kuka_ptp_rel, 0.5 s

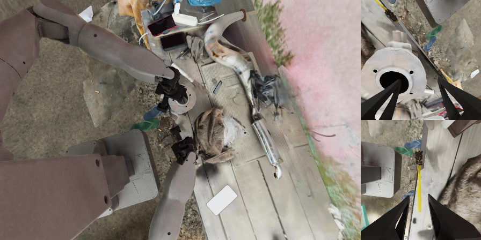R joints -25 -25 59 97 38 -44 77, 426 43 44, -4 21 -98, 98 18 -1, 40. L joints 24 59 -48 -110 -33 3 83, 442 281 120, -2 0 -100, -79 61 1, 80. Camera 411 32 965, 4 14 -99, 96 -28 0

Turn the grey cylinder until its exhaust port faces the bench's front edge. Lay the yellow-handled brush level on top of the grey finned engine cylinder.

R: PTP_REL {A1 1.53, A2 1.55, A3 -1.79, A4 -1.86, A5 2.43, A6 2.35, A7 1.41}
R: GRIP(34.3)
L: PTP_REL {A1 -0.33, A2 -0.58, A3 -0.86, A4 1.06, A5 -0.87, A6 0.12, A7 -1.25}
